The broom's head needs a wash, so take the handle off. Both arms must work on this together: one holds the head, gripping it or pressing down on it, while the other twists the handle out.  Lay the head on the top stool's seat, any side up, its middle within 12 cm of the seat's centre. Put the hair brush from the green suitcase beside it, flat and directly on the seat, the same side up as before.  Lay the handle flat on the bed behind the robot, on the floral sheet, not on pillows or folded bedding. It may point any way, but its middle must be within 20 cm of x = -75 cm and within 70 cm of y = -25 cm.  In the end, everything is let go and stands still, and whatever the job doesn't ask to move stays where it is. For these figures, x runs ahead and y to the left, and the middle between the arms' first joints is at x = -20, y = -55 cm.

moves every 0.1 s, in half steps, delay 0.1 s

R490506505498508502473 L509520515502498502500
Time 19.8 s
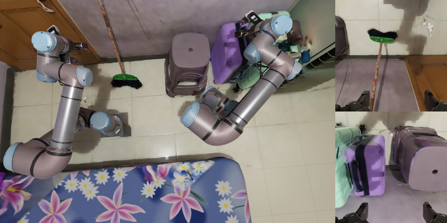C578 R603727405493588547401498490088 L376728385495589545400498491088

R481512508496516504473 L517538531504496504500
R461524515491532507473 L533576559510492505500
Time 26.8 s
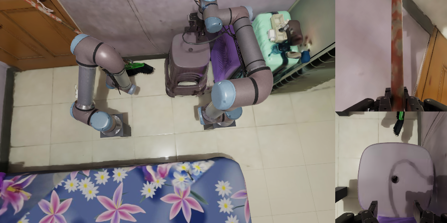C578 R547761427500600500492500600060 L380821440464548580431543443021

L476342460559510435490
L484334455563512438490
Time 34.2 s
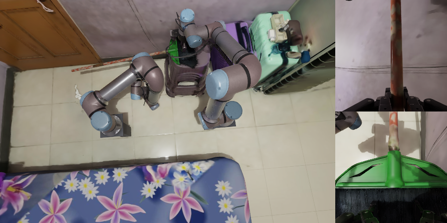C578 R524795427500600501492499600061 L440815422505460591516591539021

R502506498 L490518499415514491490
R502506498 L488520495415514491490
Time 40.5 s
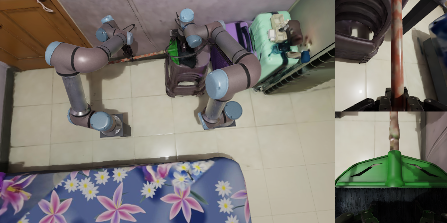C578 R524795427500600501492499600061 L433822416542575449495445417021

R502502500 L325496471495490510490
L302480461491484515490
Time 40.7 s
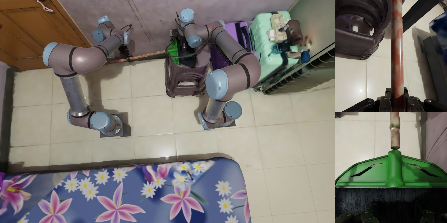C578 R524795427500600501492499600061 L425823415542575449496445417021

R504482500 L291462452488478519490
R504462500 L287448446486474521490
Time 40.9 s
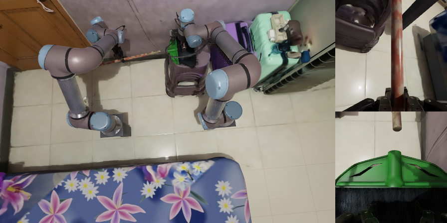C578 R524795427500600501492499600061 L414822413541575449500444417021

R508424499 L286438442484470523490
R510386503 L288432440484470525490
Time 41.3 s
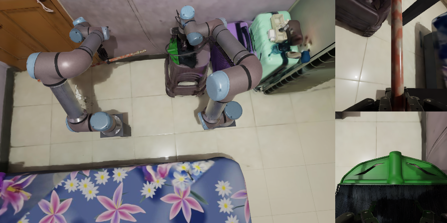C578 R525789427500600499492501600061 L388815406540576449516439422021

R593360490504504496500 L295422425482464528490
R625376485503506492500 L296420419482462530490
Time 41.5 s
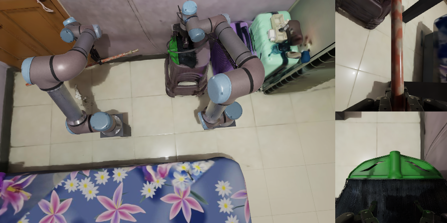C578 R527780427500600500492500600061 L375811402540576449524438426021

R653402481501506490500 L301420409482462530490
R669420477501508490500 L305422400481460532490
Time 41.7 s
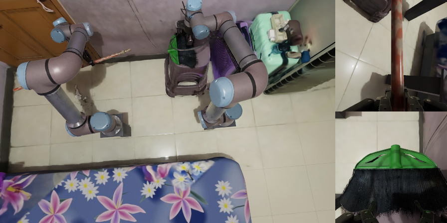C578 R534773426502600500493500600061 L363806398539577449534437430021

R680438474501508488500 L312422388481458534490
R686450472499508488500 L315424379481456534490
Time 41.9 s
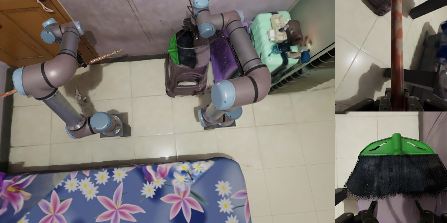C578 R544767425504600500495500600061 L351801392538577449543437436021

R688460472499508488500 L324424369481454536490
R690466472499508486500 L329424360481452536490
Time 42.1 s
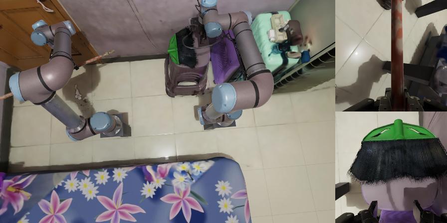C578 R555764423507600500496500600061 L340797385537578450553438443021

R692472471501508486500 L339426351481452536490
R692476469501510486500 L344428343481452536490
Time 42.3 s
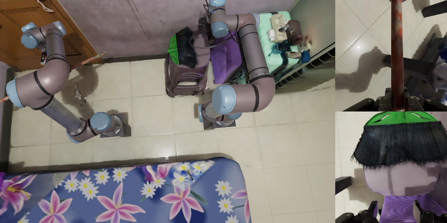C578 R566762422509600499498501600061 L330792377537579450563440451021

R692480469501510486500 L353430334483452536490
R692482469501510486500 L359432327483454536490
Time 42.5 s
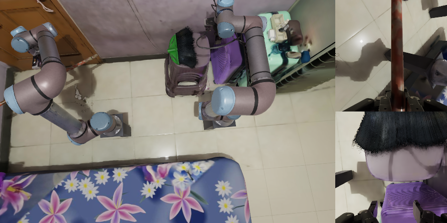C578 R578761420512599499500501600061 L320788368536579451572443461021

R692484469499510486500 L368436321485456535490
R694484471499508486500 L374438314485456535490
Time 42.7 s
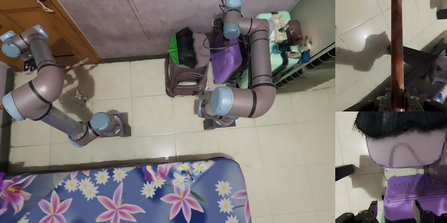C578 R589760418515599499502501600061 L311784357535580451580447470021

R694486471499508486500 L383440309487458533490
R694486471501508486500 L389442303487460533490
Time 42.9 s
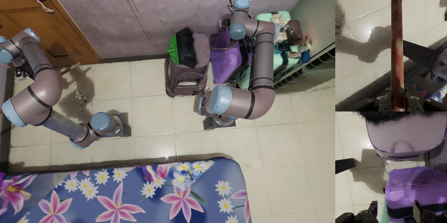C578 R601760417518598498504501600061 L304780347533581452586453479021

R694488471501508488500 L398444298487462533490
R694488471501510488500 L406446293489464533490
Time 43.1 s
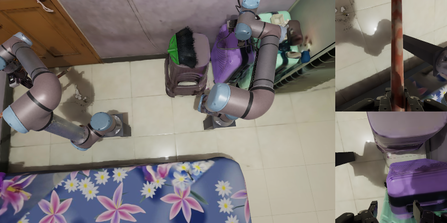C578 R613759415521598498506501600061 L297777335532582453590458488021

R694490473501510488500 L418448288489464531490
R694492473501510486500 L429452283489464531490
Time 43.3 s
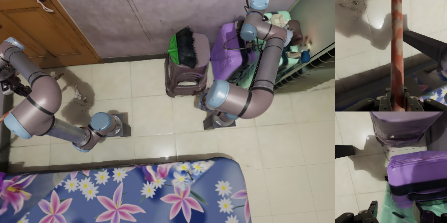C578 R624758414523597497507501600061 L291773323530583453593465496021

R694494473501508486500 L445454280489464531490
R695498475499508486500 L457456277489464531490
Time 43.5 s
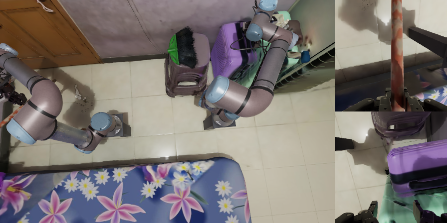C578 R636758412525597497510500600061 L286771310528584453596471504021

R697500475499508488500 L473458274490466529490
R697502477499508488500 L486460272490466529490
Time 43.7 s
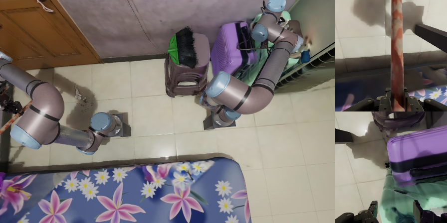C578 R647758411528596496511500599061 L283768297526585453597477512021

R697504479499508488500 L504464271490468529490
R697510481499506488500 L519468272490468527490
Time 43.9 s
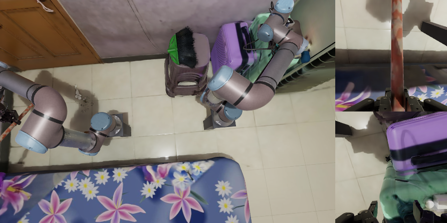C578 R659758409530595496513501599061 L282765283524585454597483519021

R693516485499506490500 L530470271490470527490
R692522488501506490500 L539472272490470527490
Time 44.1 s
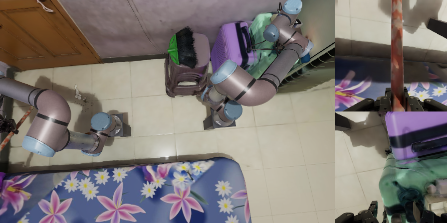C578 R670759408532595495514501599061 L283763269522586454596489526021

R676522491501504492500 L540474286492472525490
R660522492501504494500 L541476300492474523490
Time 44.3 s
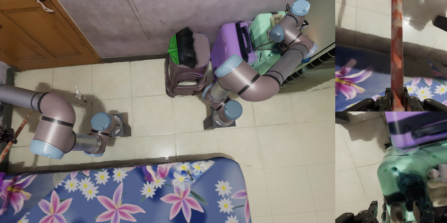C578 R682760408534594494516500599061 L285762255520586453595495532021

R628518495499502494500 L534480338494480519490
R600512495 L527484371495484514490
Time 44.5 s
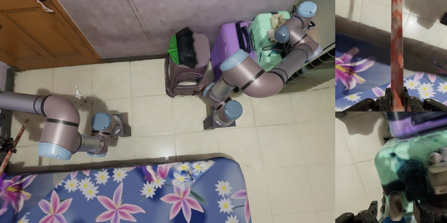C578 R691762407535593494516500599061 L287760243519586453593500538021

R566508496 L519490414497490508490
R542502498 L511494447497494506490
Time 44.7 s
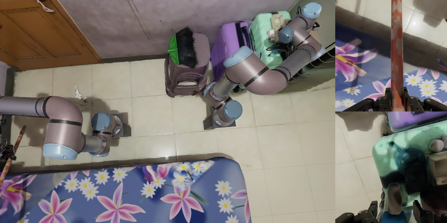C578 R698763407536593494517500599061 L289759235517587453591504541021

R524500498 L506496471
R514498499 L503498486
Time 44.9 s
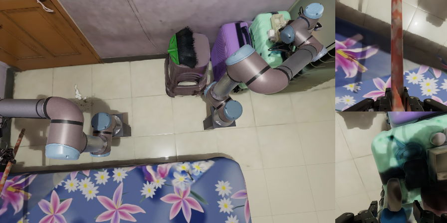C578 R700764407536593494517500599061 L290759231517587453590505543021

R508496499 L501498492
R506496499
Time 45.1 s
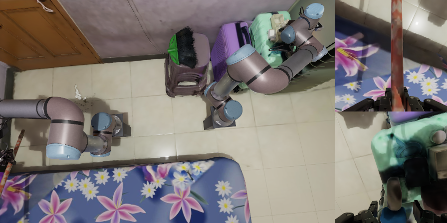C578 R701764407536593494517500599061 L290759230517586453590506543021

R506496499
R504496500
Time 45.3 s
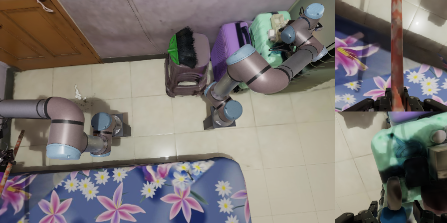C578 R701764407536593494517500599061 L290759230517586452590506543021

R504496500
R504496500
R502496500
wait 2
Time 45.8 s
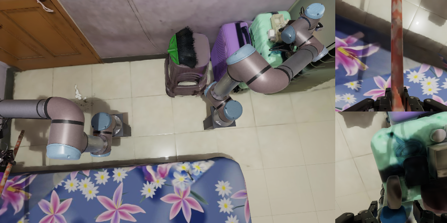C578 R702763407537593494517500599061 L290758230516586452590507543021

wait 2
R508524499500500500495 L508502477500492500490
R518548498500498500495 L518502452500484500490
R528576496500498500495 L534502405500472500490
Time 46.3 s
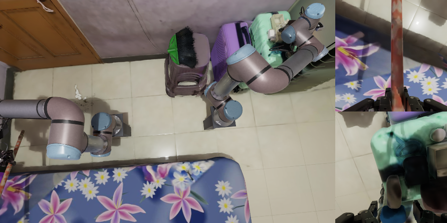C578 R702763407537593494517500599061 L291759229517586452590507543021

R536598495 L549500365500460500490
R536602495 L566502334502450500490
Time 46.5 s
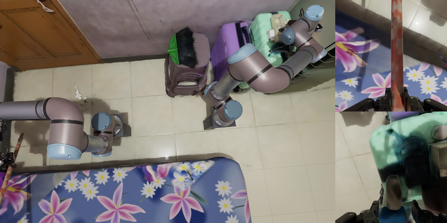C578 R704767407537593494516500599056 L292759224519586453588507548021

R536602495 L580506312502444498490
R532592495 L598512307502438498490
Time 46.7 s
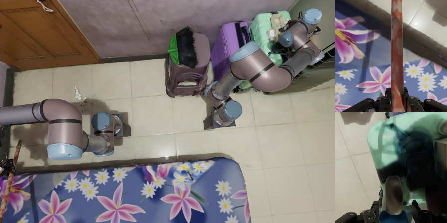C578 R706773406537593494516500599055 L296759215524586455582506556021

R528582496 L612518306502436498490
R522568496 L617524321502438498490
